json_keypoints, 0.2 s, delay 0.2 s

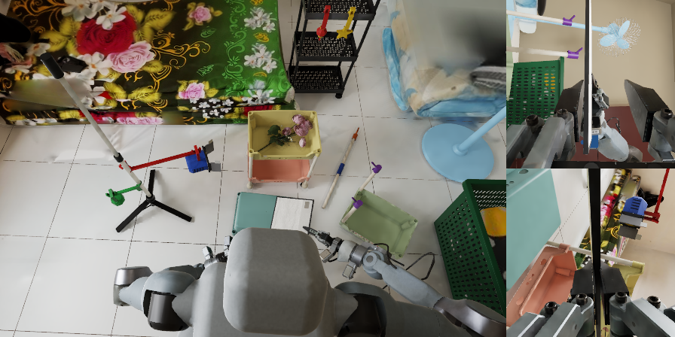R 326 -175 307, 51 80 -32, -1 37 93, 5. L 287 9 252, 50 -80 32, 0 37 93, 35. Camera -48 40 1535, 45 1 -89, 6 -100 2
{"right": {"points": [265.0, -270.6, 345.6, 325.9, -179.2, 295.7, 325.7, -169.8, 318.9]}, "left": {"points": [227.4, 105.5, 213.1, 287.3, 19.3, 277.4, 287.5, -1.2, 225.8]}}

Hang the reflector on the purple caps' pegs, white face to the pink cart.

{"right": {"points": [310.0, -292.4, 422.6, 370.7, -220.7, 347.2, 373.3, -208.9, 363.2]}, "left": {"points": [227.4, 105.5, 213.1, 287.3, 19.4, 277.6, 287.5, -1.3, 225.6]}}
